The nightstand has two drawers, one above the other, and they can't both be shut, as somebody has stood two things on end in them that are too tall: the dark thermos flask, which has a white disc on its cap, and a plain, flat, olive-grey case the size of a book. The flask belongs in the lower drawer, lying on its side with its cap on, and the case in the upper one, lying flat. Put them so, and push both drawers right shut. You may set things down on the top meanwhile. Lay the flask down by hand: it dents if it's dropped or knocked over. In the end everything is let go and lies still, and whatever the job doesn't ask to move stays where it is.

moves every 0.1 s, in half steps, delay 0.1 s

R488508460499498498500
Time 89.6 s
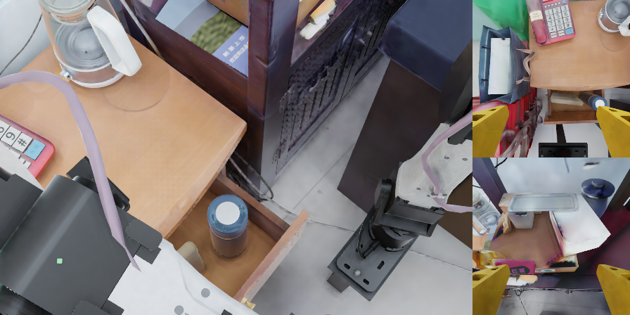C567 R547632406434553553563501578094 L449634284465588531565499576094

R475516422499498496500
R465518381505496491500
R457506362516494484500
R452510360520492481500
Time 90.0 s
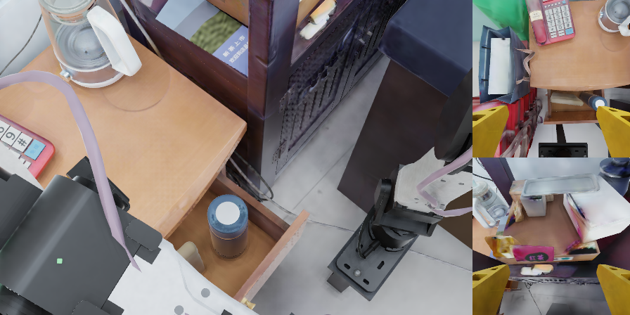C567 R543639392434556550562504578094 L449634284465588531565499576094

R453524365519492479500
R449538369516488479500
R447546370516484479500
R445558374511478478500
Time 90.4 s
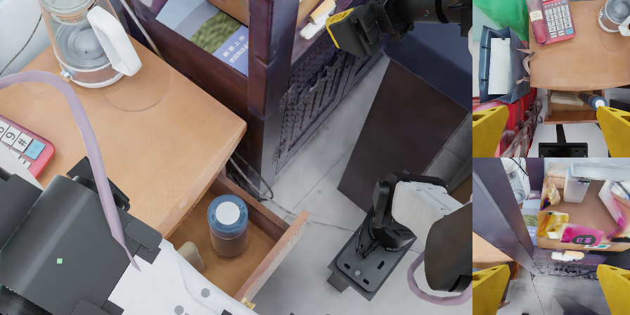C567 R532645364436559549554489584094 L449634284465588531565499576094

R448568380503476479500
R455578395493478479500
R466586409485484479500
R473588424482490478500
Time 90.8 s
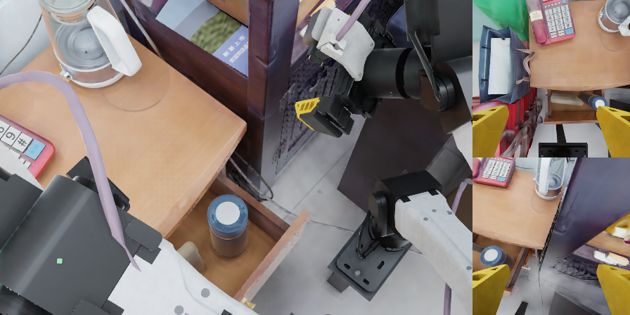C567 R521657342433565535532483593094 L449634284465588531565499576094

R475588432481492480500
R475588441482494478500
R471588443482494478500
R470592442484496474500
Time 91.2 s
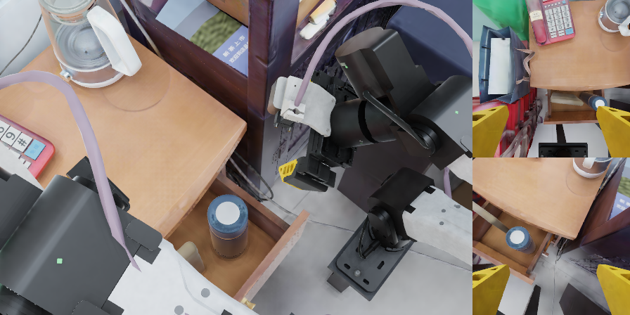C567 R515674327438576516514491599094 L449634284465588531565499576094

R469600440484498471500
R467604444489504470500
R464600450493510472500
R456572469497520487500
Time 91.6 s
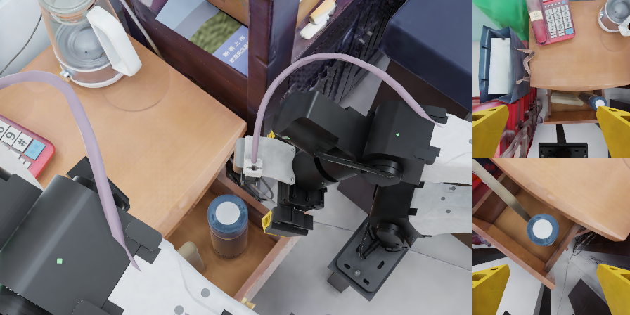C567 R509689315448585504503497600094 L449634284465588531565499576094

R452546483499528498500
R459516500501530507500
R466496510502528512500
R482492512503520510500
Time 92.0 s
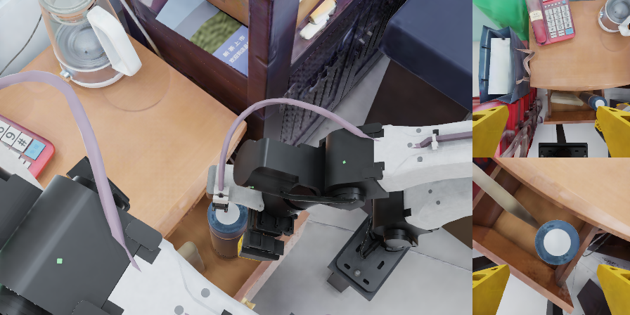C567 R502698311451587506511499599094 L449634284465588531565499576094

R489494509504514507500
R495496507501508504500
R494494508501506504500
R494494505501504504500
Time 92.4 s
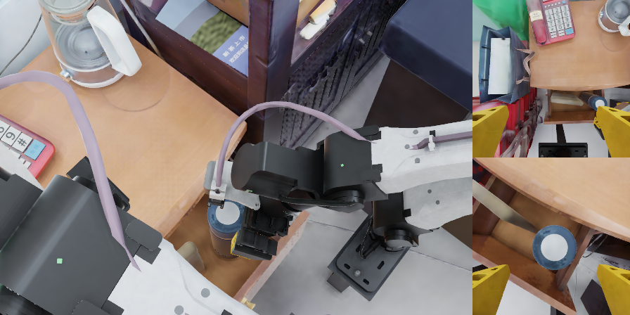C567 R501698312451587508515499599094 L449634284465588531565499576094

R494494505501504504500
R495494504
R497496505
R498496504
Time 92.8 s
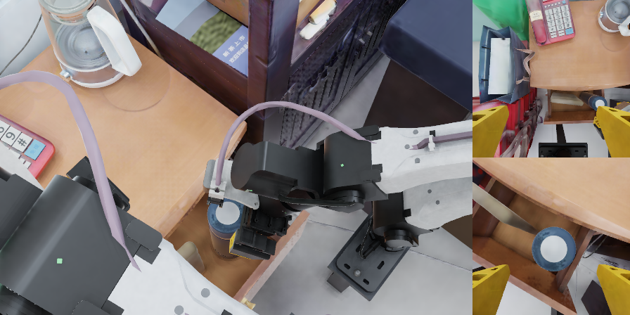C567 R501698312450586509516499599094 L449634284465588531565499576094

R497496503
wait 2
R507536502501500492500
R515576506499502480500
R512592505501500479500
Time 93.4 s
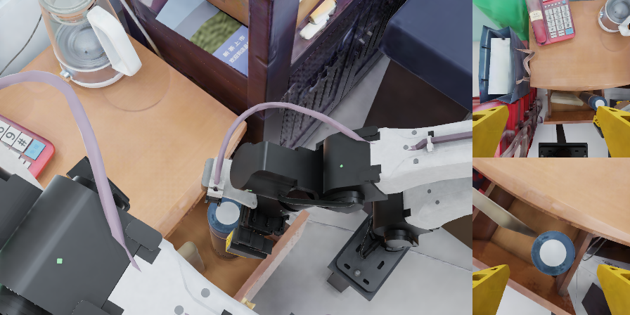C567 R499701312449586510517499599094 L449634284465588531565499576094

R504586505500500484500
R491560505500498497500
R491552505
R488532505500498503500
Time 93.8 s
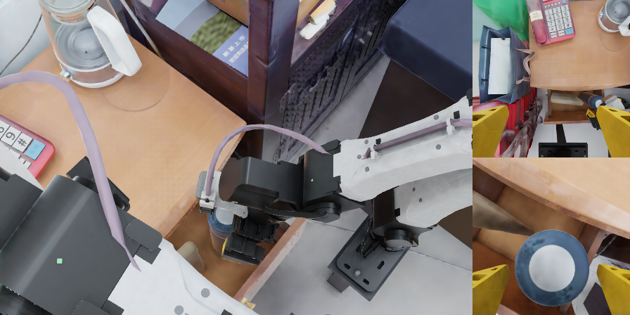C567 R497712313452587510518498598094 L449634284465588531565499576094

R483512504501498507500
R488502502501496504500
R500506500
R506508501
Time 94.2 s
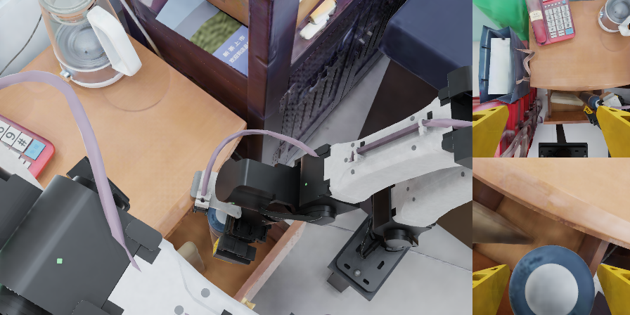C567 R494713313448585510518499598094 L449634284465588531565499576094

R504508499
R504508499
R504508499
R503504500
hold
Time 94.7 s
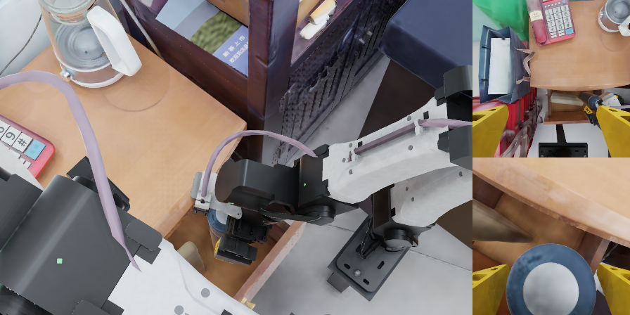C567 R495714314449586511517498599094 L449634284465588531565499576094

R500502497498498501460
R500502497498500501460
R502502499498500501460
R502502499499500498460
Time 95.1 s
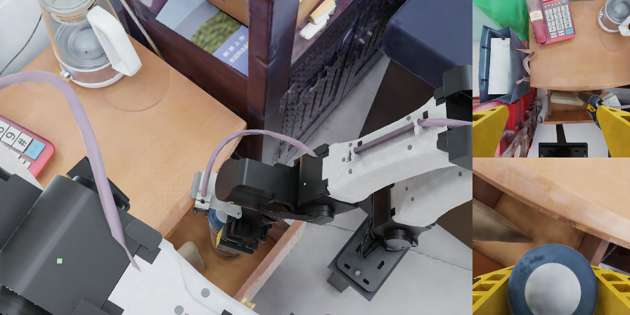C567 R495714314449585510516498599063 L449634284465588531565499576094

R502502499499500498460
R502502499500500500460
hold
hold
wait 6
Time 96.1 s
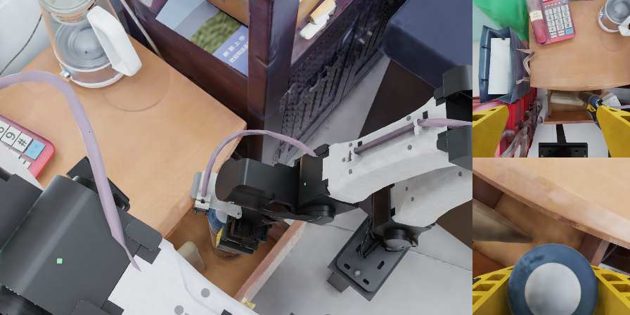C567 R495714314449585510516498599063 L449634284465588531565499576094

R480458501500500510490
R457414502501500523490
R456380500502500524490
R443352500501500530490
R443336500503500529490 L511522504493510498500
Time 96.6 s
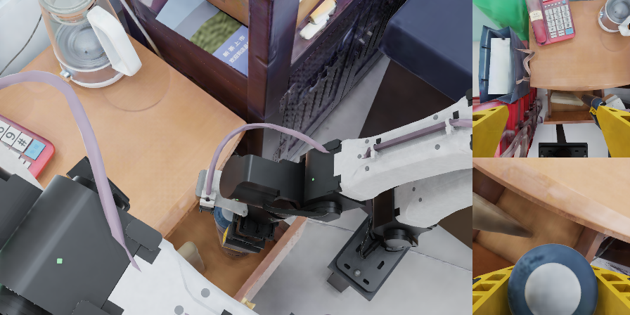C567 R497706313450586510516498599063 L449634284465588531565499576094

R452336501502502524490 L525544508488520495500
R457334499501502523490 L530560509477536498500
R459328497501502523490 L529560510473548504500
R462316508500504526490 L526560507471558509500
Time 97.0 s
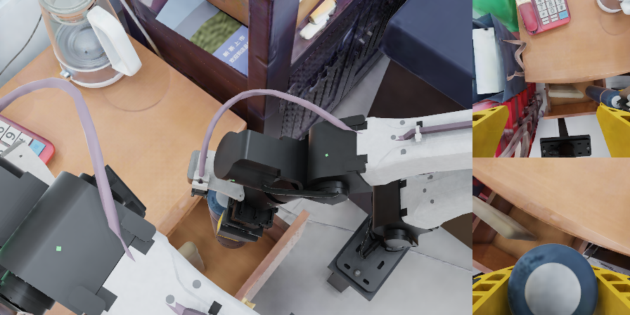C567 R495688313450586510516498599063 L454645286475593527575501566094

R468310518502508527490 L525562505466562510500
R505340540504508517490 L524562504466566510500
R540376561507510505490 L522564505466568510500
R567430566509498492490 L523564502468568508500
